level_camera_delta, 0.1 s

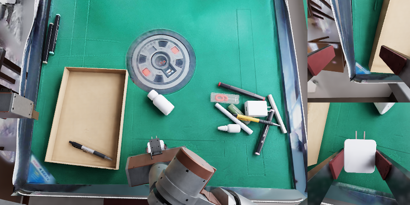R -9 707 29, -6 94 34, 98 0 19, 48. L -395 653 125, -1 100 0, 100 1 -3, 84. Camera 763, -2 97 24, 100 2 0

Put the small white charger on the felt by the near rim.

R476508465500499500457 L500500500500500500500
